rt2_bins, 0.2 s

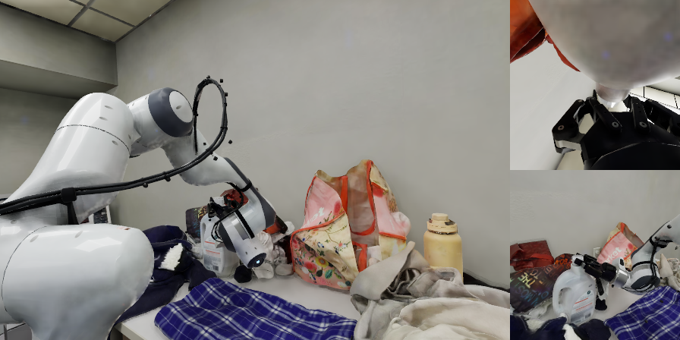R 630 331 300, 36 81 46, -91 41 -1, 55. Camera -86 -396 432, 80 60 -2, 60 -80 -5

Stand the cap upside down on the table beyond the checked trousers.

0 128 128 128 128 126 128 107
